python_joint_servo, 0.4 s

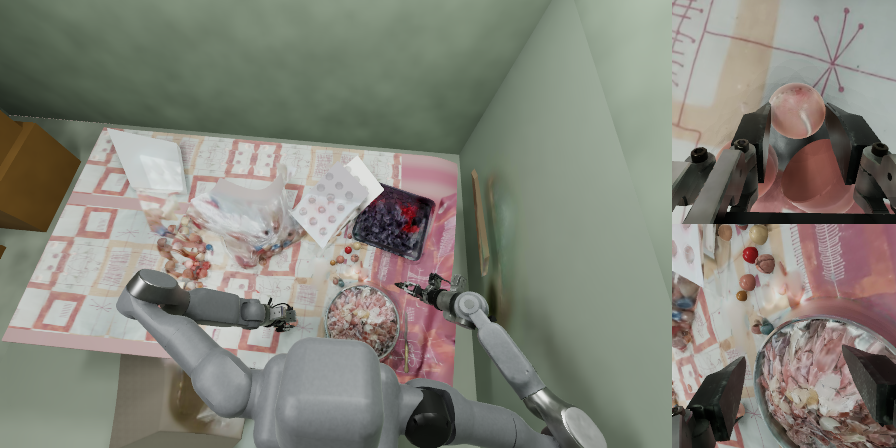R joints -103 10 51 119 137 -36 24, 369 -235 226, 33 54 -77, -17 -77 -61, 68. L joints -24 -35 120 -115 -48 12 -4, 233 175 21, 8 -39 -92, -98 -21 0, 35. Camera 64 6 1435, 41 2 -91, 10 -100 2
right.servo_j([-1.798, 0.181, 0.888, 2.081, 2.389, -0.633, 0.423])
right.gripper.move(0.068)
left.servo_j([-0.422, -0.612, 2.097, -2.012, -0.846, 0.213, -0.075])
left.gripper.move(0.035)

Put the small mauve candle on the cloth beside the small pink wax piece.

left.servo_j([-0.408, -0.603, 2.075, -2.011, -0.838, 0.226, -0.066])
left.gripper.move(0.054)
